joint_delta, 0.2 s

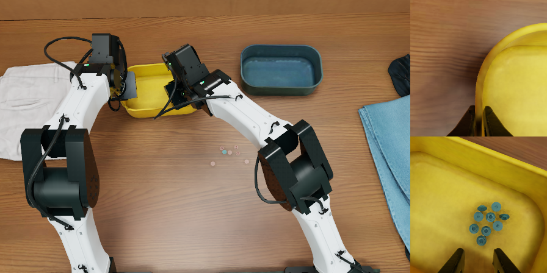R joints 36 136 109 -30 0 7, 484 86 60, 46 32 -83, 48 -87 -7, 21. L joints -1 123 90 -36 -2 -6, 490 242 52, 38 3 -93, 8 -100 0, 4. Camera 31 29 905, 35 -1 -94, -3 -100 0

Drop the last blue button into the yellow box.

R501449489475499488499 L500500500500500500497
